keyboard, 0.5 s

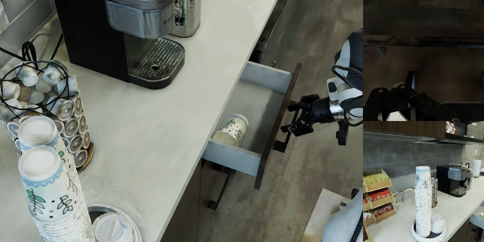R 327 1077 909, -72 63 28, -36 -1 -93, 88. Camera 996, 0 77 64, 100 0 0

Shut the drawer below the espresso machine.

> a55 w24
